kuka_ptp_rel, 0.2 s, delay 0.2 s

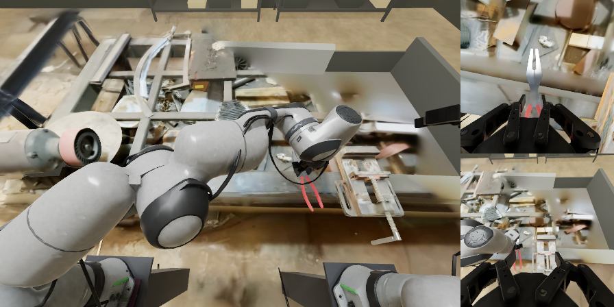R joints -4 -64 -6 -162 -3 127 -8, 349 -455 390, 48 -2 -88, 0 -100 2, 88. L joints -50 71 -21 -46 22 114 -78, 398 -285 17, 0 0 -100, 18 -98 0, 42. Camera 66 2 715, 51 2 -86, 2 -100 -1

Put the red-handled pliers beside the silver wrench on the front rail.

L: PTP_REL {A1 0.16, A2 -0.50, A3 -0.02, A4 -0.88, A5 0.13, A6 0.47, A7 0.10}
L: GRIP(0.3)
